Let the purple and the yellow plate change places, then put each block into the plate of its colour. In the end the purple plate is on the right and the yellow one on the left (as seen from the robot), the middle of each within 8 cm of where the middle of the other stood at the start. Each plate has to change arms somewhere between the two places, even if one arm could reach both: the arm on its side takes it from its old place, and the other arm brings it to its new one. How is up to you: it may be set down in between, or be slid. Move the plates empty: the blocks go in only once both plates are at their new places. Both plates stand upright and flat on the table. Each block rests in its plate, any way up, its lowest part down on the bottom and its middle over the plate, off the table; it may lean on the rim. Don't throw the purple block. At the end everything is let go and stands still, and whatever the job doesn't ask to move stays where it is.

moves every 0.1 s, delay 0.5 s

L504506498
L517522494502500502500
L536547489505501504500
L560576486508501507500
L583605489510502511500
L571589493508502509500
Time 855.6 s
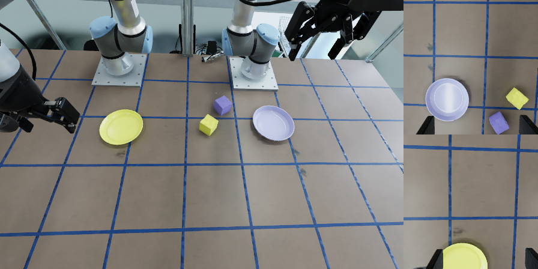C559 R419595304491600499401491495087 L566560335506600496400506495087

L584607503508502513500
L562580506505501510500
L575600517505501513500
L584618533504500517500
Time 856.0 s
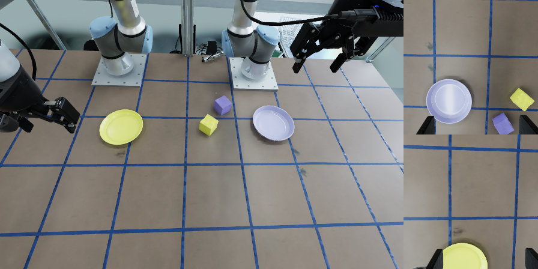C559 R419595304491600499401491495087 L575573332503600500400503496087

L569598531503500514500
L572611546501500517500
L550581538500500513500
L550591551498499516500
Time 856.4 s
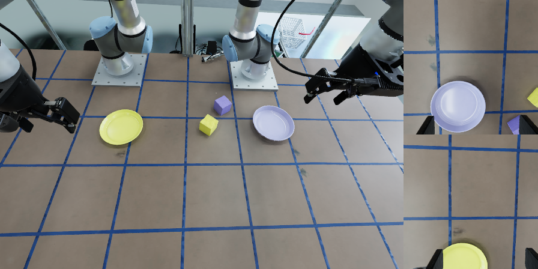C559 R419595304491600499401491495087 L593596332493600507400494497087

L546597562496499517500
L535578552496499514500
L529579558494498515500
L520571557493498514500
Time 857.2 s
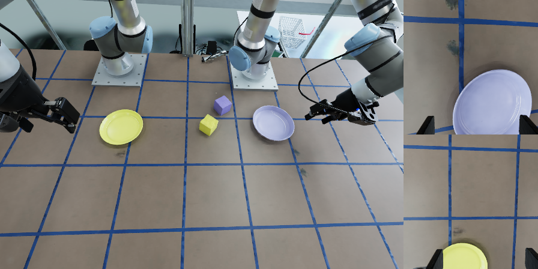C559 R419595304491600499401491495087 L621640351470595507405470497087

L500510509
L500505504
L500502502
hold
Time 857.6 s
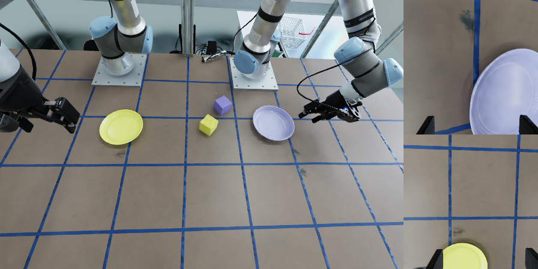C559 R419595304491600499401491495087 L625655364460592501408460497087

hold
hold
R496506502501500499500
R484524509504499496500
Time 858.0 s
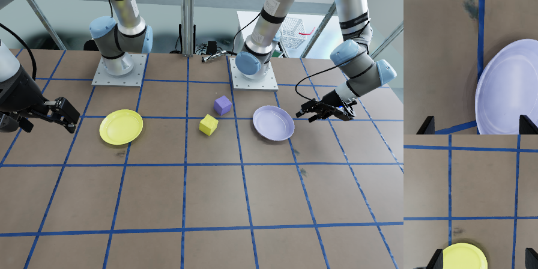C559 R419595304491600499401491495087 L625658367458591499409458498087

R468550521508498491500
R452577536512498484500
R440601555514498477500
R451584548511499480500
R451593562510499475500
R457597575507501470500
R468577562504501475500
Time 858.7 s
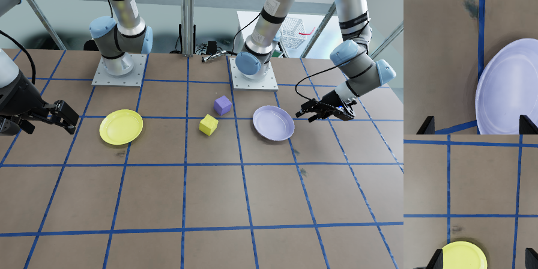C559 R414603307495600504400496494087 L625659367458591499409458498087

R474581573501503471500
R483578578497505469500
R492576582493507467500
R501568579490509467500
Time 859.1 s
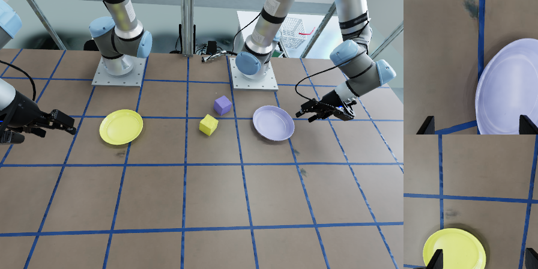C559 R403623318512598513401513493087 L625659367458591499409458498087

R508554567489509472500
R510537549490508479500
R509522531492506486500
R506512517495503492500
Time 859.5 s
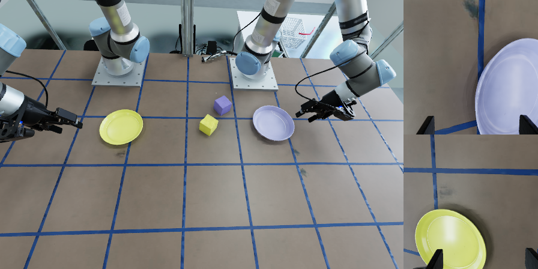C559 R395644336535592516407536496087 L625659367458591499409458498087

R504506508497502496500
R502502504
hold
hold
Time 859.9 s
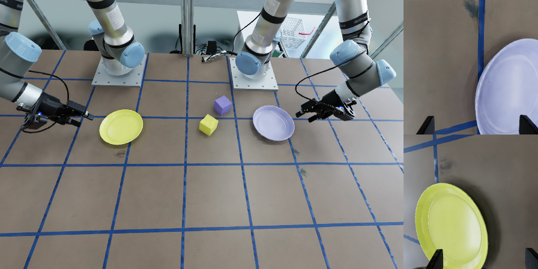C559 R396658353557582506418557498087 L625659367458591499409458498087

hold
hold
hold
hold
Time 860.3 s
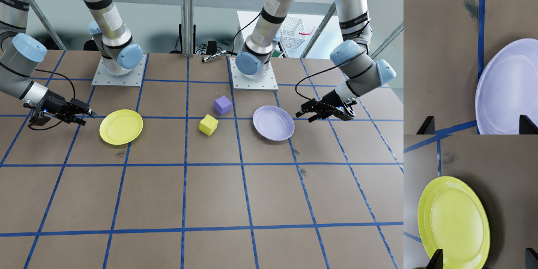C559 R397660356561579502421562498087 L625659367458591499409458498087

R501505499500500500460 L497505501500500500460
R502510499500500500460 L495509501500500500460
R503515499500500500460 L493514502500500500460
R504519499 L490517503
R506520499501500500460 L490519503500500500460
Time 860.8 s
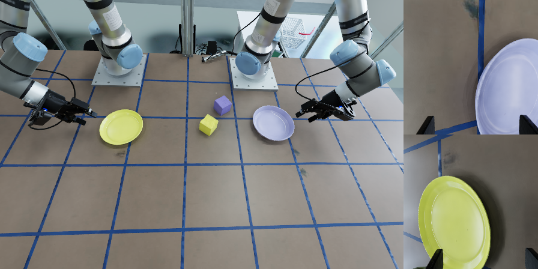C559 R397660356562579501421562498087 L625659367458591499409458498087

R507520499501500500460 L489519502500500500464
R508520500501500500474 L489519502500500500479
R509519500500500500475 L489519501500500501478
R510517501500500500483 L490518501500500501484
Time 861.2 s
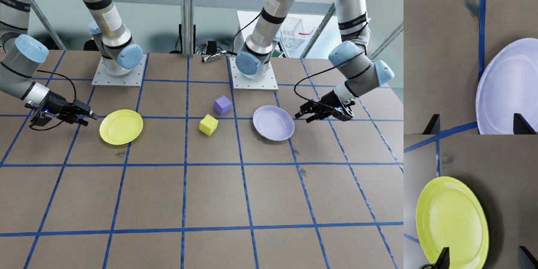C559 R397662356561579501421561498068 L625660367458591499409458498070

R510515501 L491516501500500501495
R508511501500500499478 L493512501500500500474
R505507500501500499478 L495508501500500500474
R503504500501500499478 L497505500500500500474
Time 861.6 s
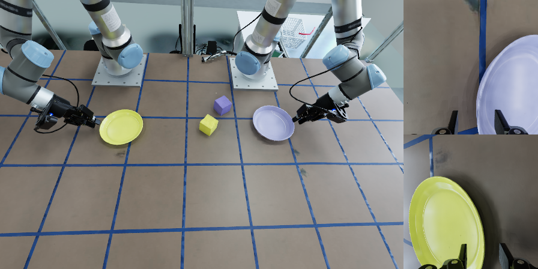C559 R399667355561579501421561498026 L622665368458591499409458498031

R502502500 L498503500
R501501500500500500489 L498502500501500501483
R501501500500500500495 L499502501501500501495
R501501500500500500495 L499502501501500501495
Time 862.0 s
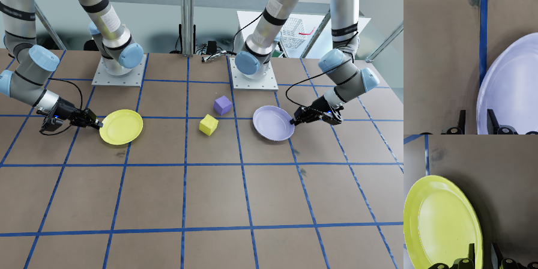C559 R401670355561579501421561498022 L621668368458591499409458498026

R500501500500500500495 L499501501500500500495
hold
hold
hold
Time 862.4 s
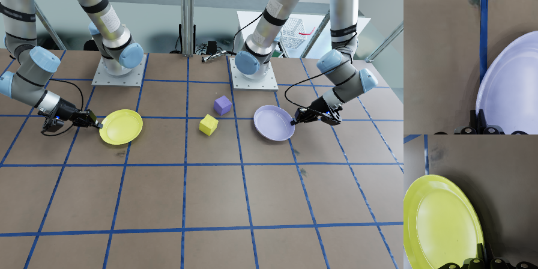C559 R401670355562579501421562498004 L620669368458591499409458498005

hold
R500496501 L499495501
R500492501 L499489501
R500488501 L499483501
R500484500 L500478500
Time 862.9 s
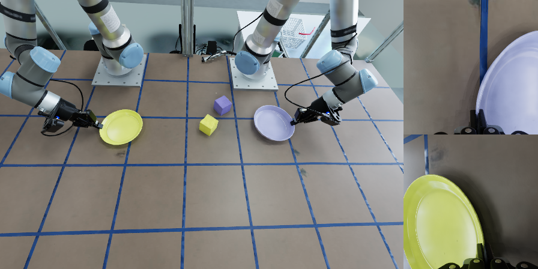C559 R401671355562579501421562498004 L620669368458591499409458498005

R499485500 L501479500
R499484500 L501478500
R499484500 L501478500
R499483500 L501477500
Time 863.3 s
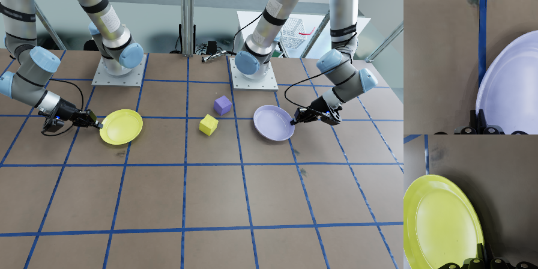C559 R401670356562579501421562498004 L620668368458591499409458498005

R499483500 L501476500
R499487500 L501481500
R499491500 L501487500
R499494500 L501492500
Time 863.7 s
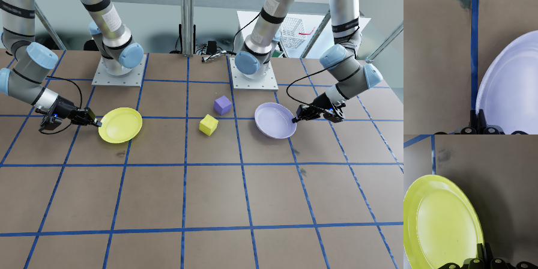C559 R401667356562579502421562498004 L620663368458591499409458498005

R499497500 L501496500
R499498500 L501497500
L501498500
hold
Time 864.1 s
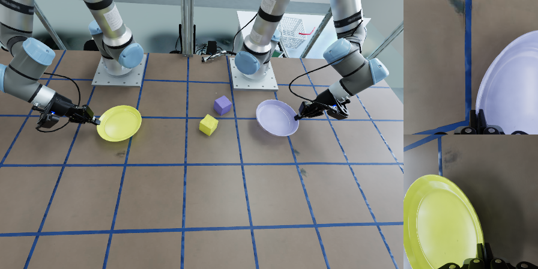C559 R401663356562579502421562498004 L620658368458591499409458498005

hold
hold
hold
hold
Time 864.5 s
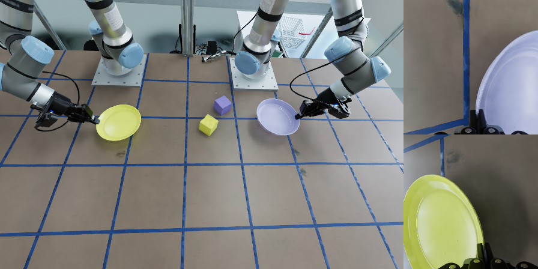C559 R401662356562579501421562498004 L620657368458591499409458498005

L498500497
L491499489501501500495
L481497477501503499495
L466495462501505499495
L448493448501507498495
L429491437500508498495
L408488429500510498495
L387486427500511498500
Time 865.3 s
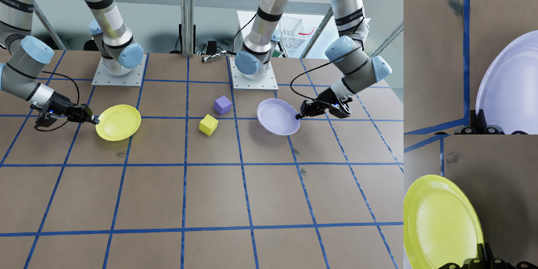C559 R401662355562579501421562498004 L620656367458591499409458498005

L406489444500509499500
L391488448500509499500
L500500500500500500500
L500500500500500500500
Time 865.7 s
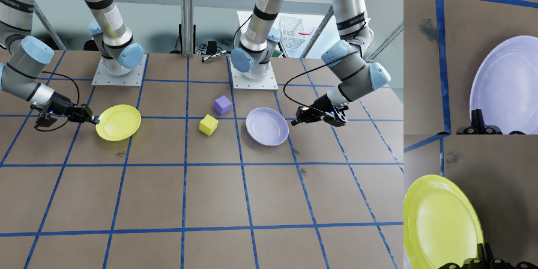C559 R401662356562579501421562498004 L609654356460592502409460502001

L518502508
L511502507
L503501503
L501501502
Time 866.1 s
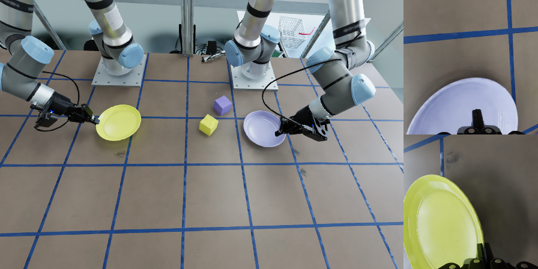C559 R401662356562579501421562498004 L586651341461592505408461510000

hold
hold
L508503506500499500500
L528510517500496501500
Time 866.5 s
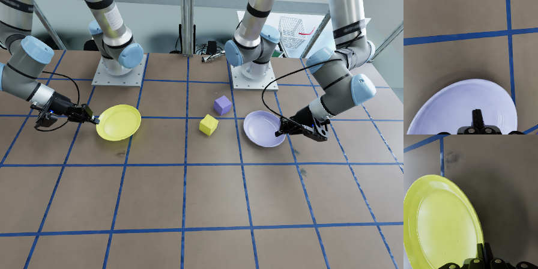C559 R401662356562579501421562498004 L588651342461592504408461509000

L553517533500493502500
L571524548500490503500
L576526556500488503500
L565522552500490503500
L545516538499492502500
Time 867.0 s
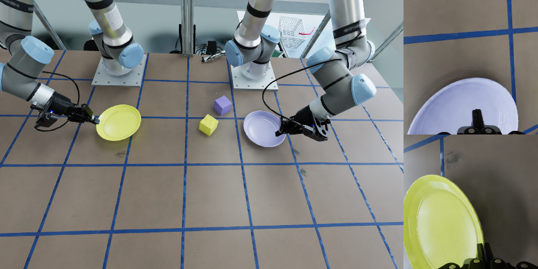C559 R401662356562579501421562498004 L589652343461592504408461509000

L527509524499495501500
L514505513
L507502506
L503501503
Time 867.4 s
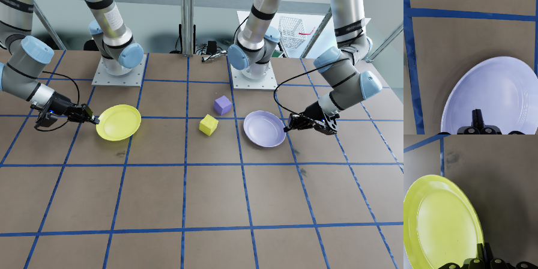C559 R401662356562579501421562498004 L603657352459591502409459502000

hold
hold
hold
hold
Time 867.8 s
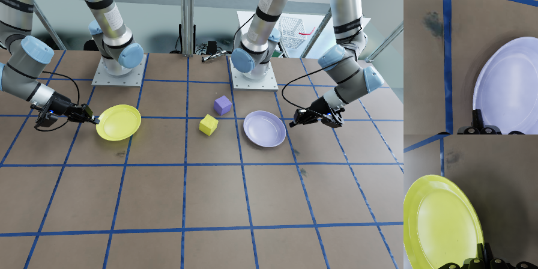C559 R401662356562579501421562498004 L612660360458591499409458498000

hold
L497504499500500500526
L495508499500500500526
L493513499501500500526
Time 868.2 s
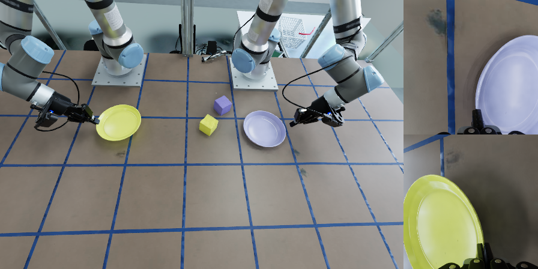C559 R401662356562579501421562498004 L613660360458591498409458497000

L491516499501500500526
L490517499501500501516
L490518500
L490518500
L490518500
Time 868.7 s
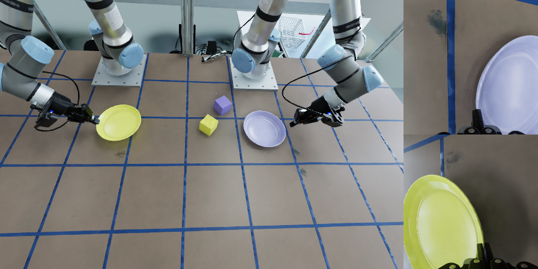C559 R401662356562579501421562498004 L612660360458591498409458497004

L491516500
L492514500
L494510500500500500474
L496507500500500500474
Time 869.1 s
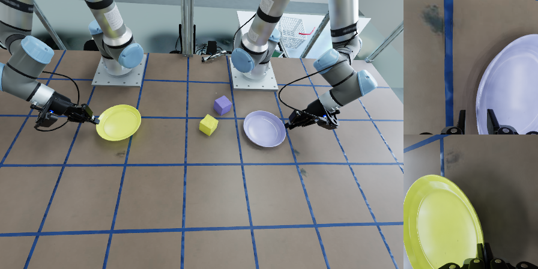C559 R401662356562579501421562498004 L610665360458591499409458497026

L497504500500500500474
L498503500
L499502500500500500484
L499501500500500500495
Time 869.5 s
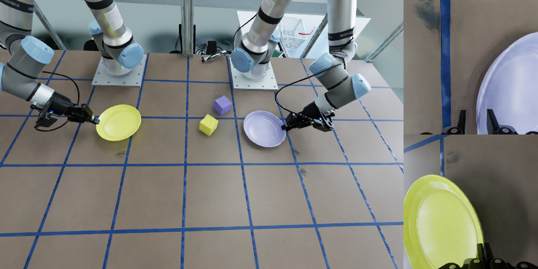C559 R401662356562579501421562498004 L608668360458591499409458497025

L499501500500500500495
L499501500500500500495
hold
hold
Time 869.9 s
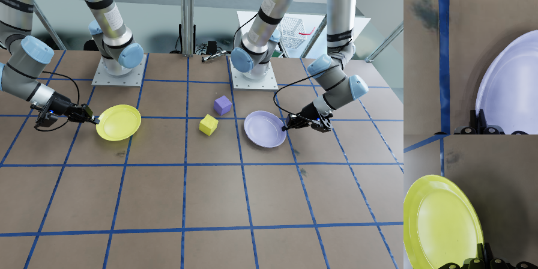C559 R401662356562579501421562498004 L608669360458591499409458497005

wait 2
L499494500
L499488500
L499483500
L500483499
L500481499
L500480499
L500479499
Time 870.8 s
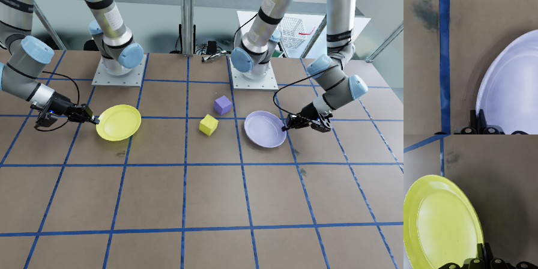C559 R401662356562579501421562498004 L608669360458591499409458497005

L501483499
L501488499
L501493499
L501496499
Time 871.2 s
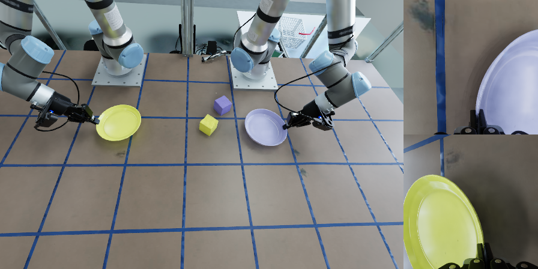C559 R401662356562579501421562498004 L608665360458591499409458497005

L501498499
L501498500
L500499500
hold
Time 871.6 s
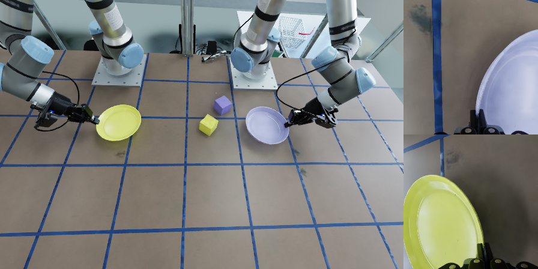C559 R401662356562579501421562498004 L607661360458591499409458497005

hold
hold
hold
L497500497
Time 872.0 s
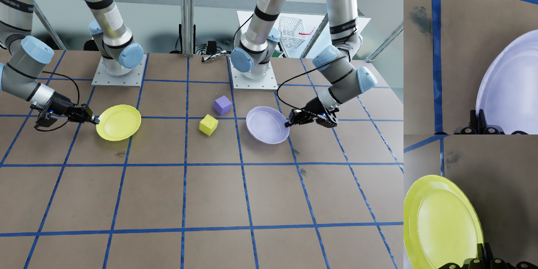C559 R401662356562579501421562498004 L608661360458591499409458497005

L489498489500502500495
L476494477500504500495
L457488463500506499495
L437483451501509499495
L414478442501511498495
L391473439501512498495
L409478452500510499495
L392476456500511499495
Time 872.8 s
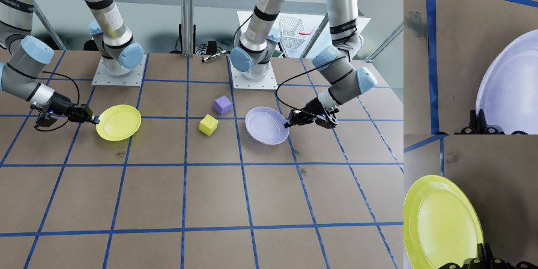C559 R401662356562579501421562498004 L605660357458591499409458499005

L376473462500511500495
L398478472500509500495
L380474478500510501495
L368472487500511501495
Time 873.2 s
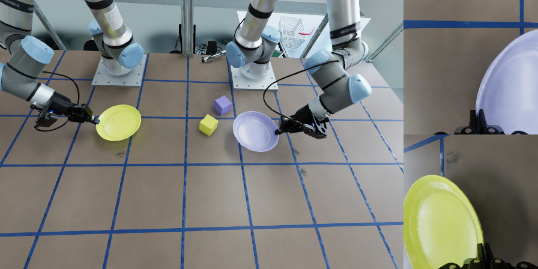C559 R401662356562579501421562498004 L584654343460592504409460507005

L393477493500509501495
L383475501500510501495
L381475509500510502495
L380474516501510502495
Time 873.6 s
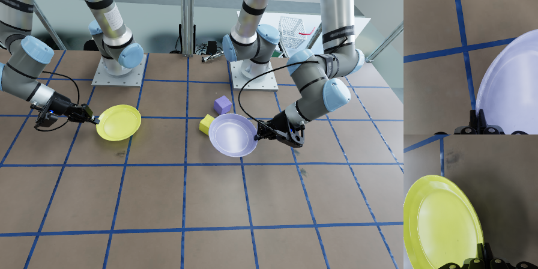C559 R401662356562579501421562498004 L562649335461592506409460514005

L390476520501509502495
L414481519501507502495
L442488514501504501495
L466493509
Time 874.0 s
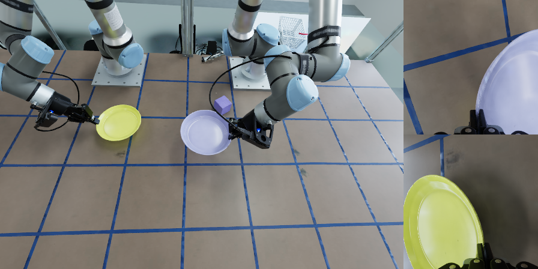C559 R401662356562579501421562498004 L534643332461592509411460521005

L482497505
L491499503
L495500502
L497500501
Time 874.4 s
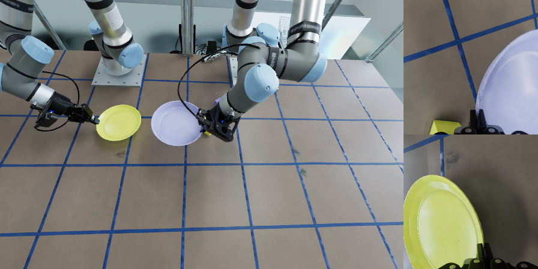C559 R401662356562579501421562498004 L509637336460591512413458528005

L498500501
hold
hold
hold
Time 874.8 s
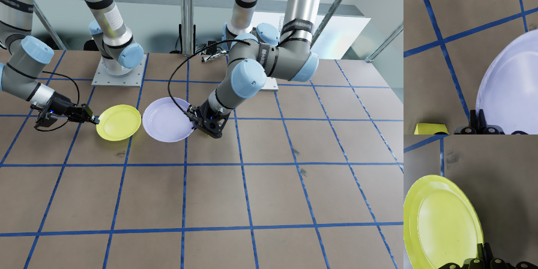C559 R401662356562579501421562498004 L503636337460591513414458529005

hold
R501500496
R504500484501500501496
R511500466501500503496
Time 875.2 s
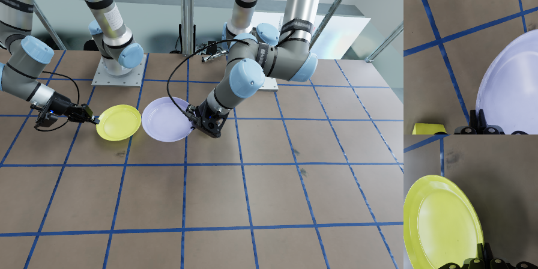C559 R401662356562579501421562498004 L502636337460591514414458528005

R521500443501500504496
R536499421501500505496
R556499402500501506496
R581499389500501505496
R571499412499501503496
R592499410
R613499413
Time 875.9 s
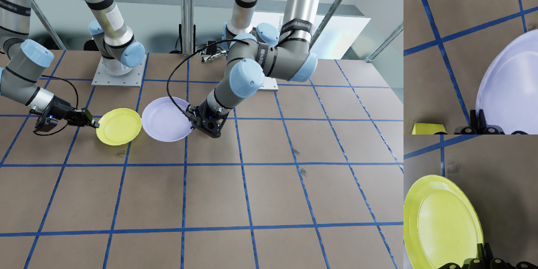C559 R403662349560580502420560499004 L502636337460591514414458529005

R595499433
R617499435499500498496
R632499443499500497496
R608499457499500497496
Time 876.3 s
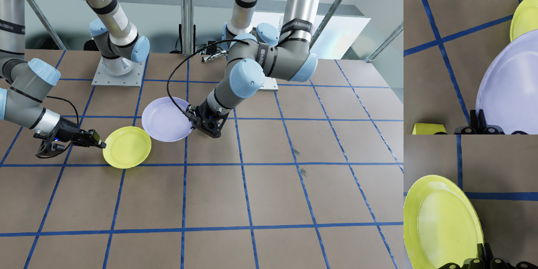C559 R418662325557582502418557499004 L502636337460591514414458529005

R619499464499500496496
R619498473500499495496
R614498481500499495496
R595499488501499496496
